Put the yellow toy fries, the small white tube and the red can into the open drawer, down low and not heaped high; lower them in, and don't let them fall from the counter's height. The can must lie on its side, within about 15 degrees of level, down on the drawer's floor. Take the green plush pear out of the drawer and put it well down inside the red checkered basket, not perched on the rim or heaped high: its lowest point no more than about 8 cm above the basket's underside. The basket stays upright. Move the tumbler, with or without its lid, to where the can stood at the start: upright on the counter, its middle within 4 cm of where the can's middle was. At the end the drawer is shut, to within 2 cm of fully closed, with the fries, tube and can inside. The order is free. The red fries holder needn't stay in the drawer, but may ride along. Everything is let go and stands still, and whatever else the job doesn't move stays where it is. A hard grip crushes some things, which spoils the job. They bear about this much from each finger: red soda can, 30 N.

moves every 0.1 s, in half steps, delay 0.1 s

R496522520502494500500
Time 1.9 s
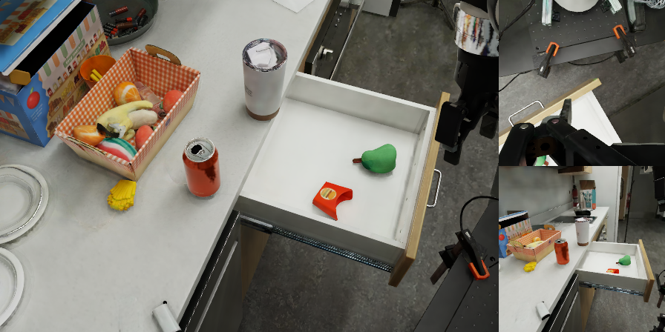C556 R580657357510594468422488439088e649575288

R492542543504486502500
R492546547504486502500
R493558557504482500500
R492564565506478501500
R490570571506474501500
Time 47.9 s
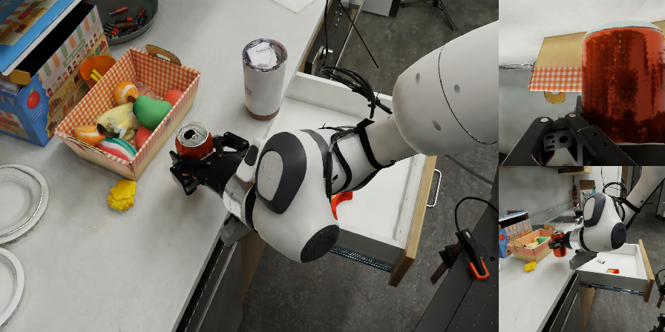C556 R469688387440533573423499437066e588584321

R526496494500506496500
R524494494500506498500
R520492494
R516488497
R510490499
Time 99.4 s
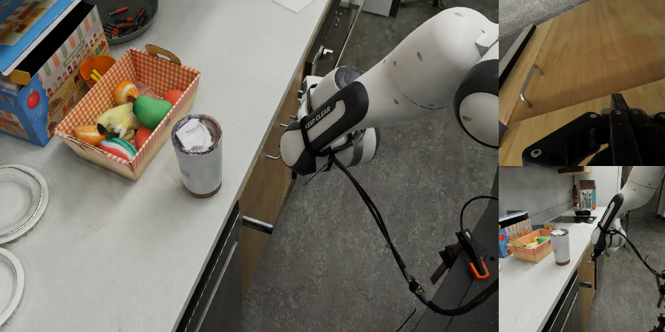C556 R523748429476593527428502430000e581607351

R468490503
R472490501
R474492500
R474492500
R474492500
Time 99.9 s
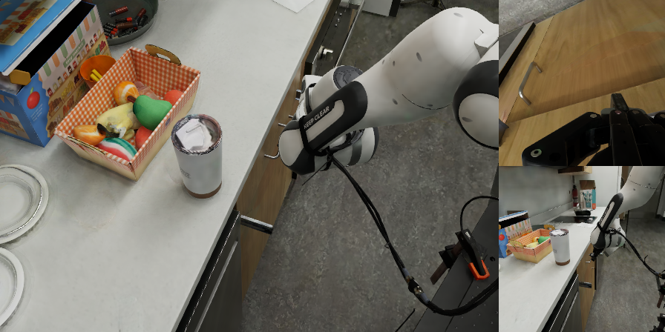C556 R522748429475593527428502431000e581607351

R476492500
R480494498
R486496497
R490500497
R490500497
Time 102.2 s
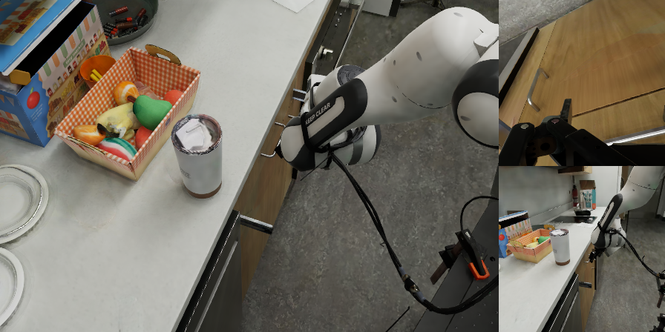C556 R525749430476593527425500433088e583607352

R568474450
R593468445
R610466446500494496500
R596470451500494496500
R592452448500494496500
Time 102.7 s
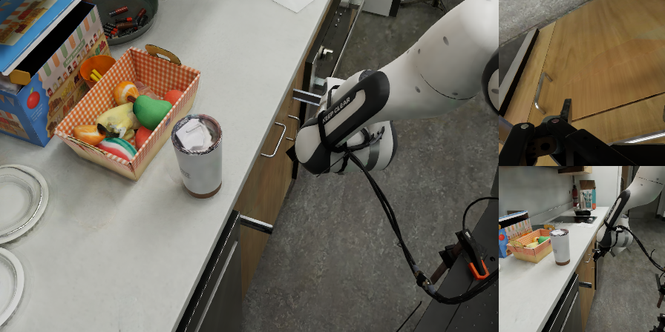C556 R534745426474592528425499434088e591602354

R589438442498494496500
R582436452499494494500
R577438465501494494500
R561458468499494494500
R549478467497492494500
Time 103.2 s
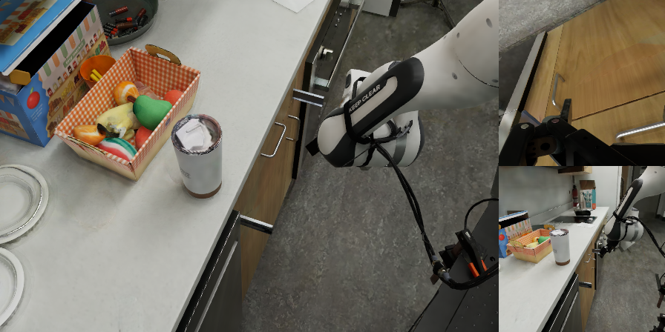C556 R542736424473591530424500435088e598594351

R541494466495492494500
R535500467495492494500
R531502469495492494500
R532502471495492494500
R528500475495494494500
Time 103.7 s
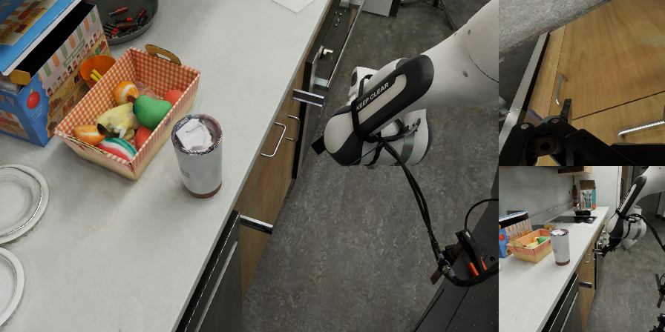C556 R544735422474592529425500434088e600592349

R520498482
R511496489
R504498496
hold
R498502504
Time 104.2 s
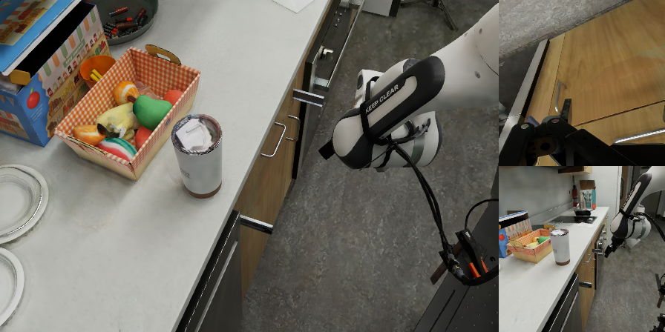C556 R547734419475593527427500432088e602590347

R499504506
R499504506
R496502504
R494502505
R494502503
R494502503
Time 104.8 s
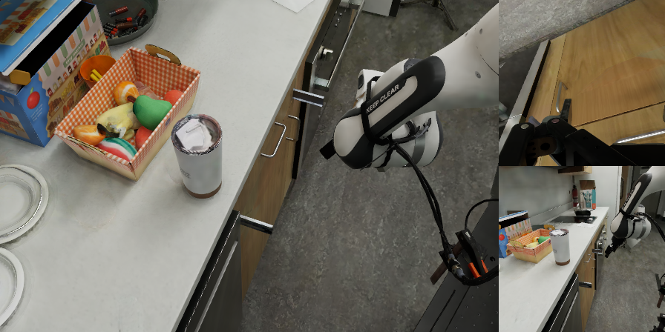C556 R548734420475593527427500432088e602590347

R494502505
R496502504
R496502504
R498504502
R498504502
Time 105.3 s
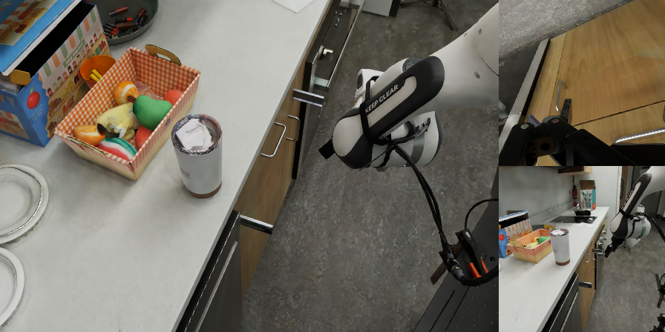C556 R547734420475593527427501432088e601590347

R498504502
R498504502
R498504500
hold
hold
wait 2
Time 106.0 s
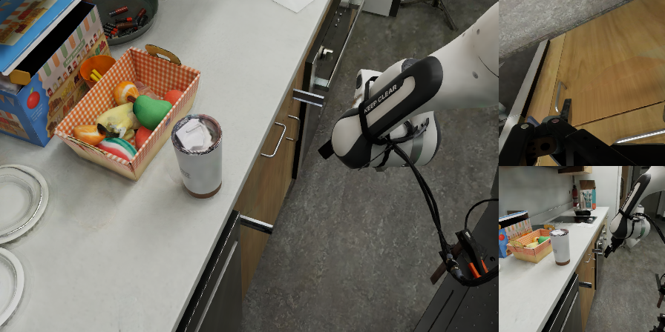C556 R547735420475593527426500432088e601590347

hold
hold
hold
hold
hold
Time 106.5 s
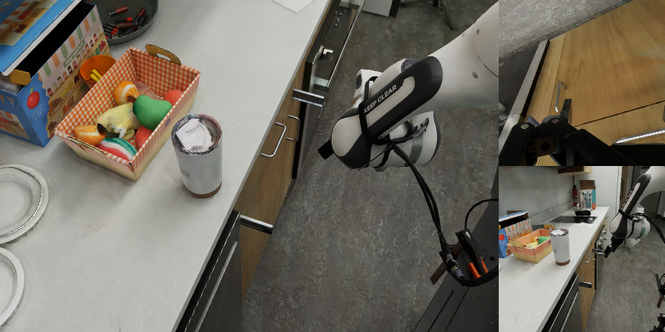C556 R547735420475593527426500432088e601590347

hold
hold
hold
hold
hold
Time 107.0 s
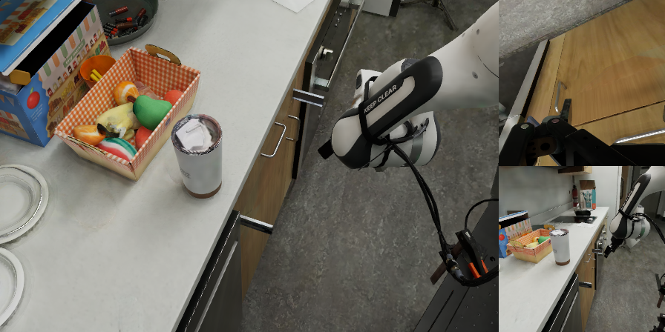C556 R547735420475593527426500432088e601590347

done
